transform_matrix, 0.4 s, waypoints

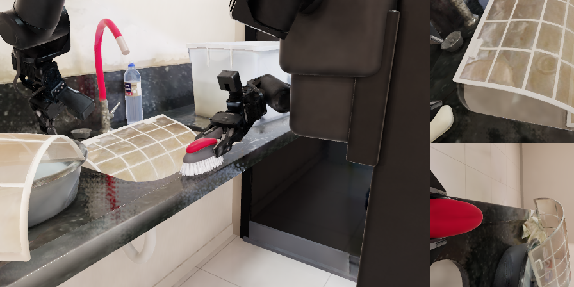R 195 172 64, -1 93 -36, 100 0 -3, 48. L 579 294 96, 43 -48 -77, 1 85 -53, 64. Camera -268 811 328, 54 -78 -30, -82 -57 0
right matrix: 0.026 1.000 -0.005 0.195 0.361 -0.004 0.933 0.172 0.932 -0.026 -0.361 0.064; gripper: 0.048
left matrix: -0.902 0.007 0.431 0.579 -0.221 0.850 -0.478 0.294 -0.370 -0.527 -0.765 0.096; gripper: 0.064

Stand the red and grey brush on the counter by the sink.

right matrix: -0.005 1.000 -0.017 0.224 0.361 0.018 0.932 0.259 0.932 -0.001 -0.361 0.068; gripper: 0.006
left matrix: -0.902 0.007 0.431 0.579 -0.221 0.851 -0.477 0.294 -0.370 -0.526 -0.766 0.096
